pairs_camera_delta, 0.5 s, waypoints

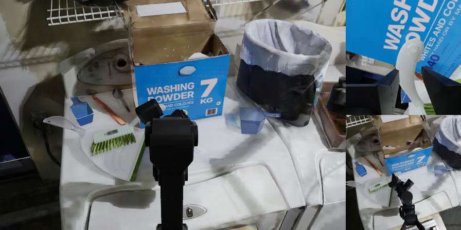R -66 -6 890, -35 -59 72, 32 65 69, 28. Camera 681, 0 -76 -65

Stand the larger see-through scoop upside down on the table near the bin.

position x=+1 y=+1 z=+1 grip=+41
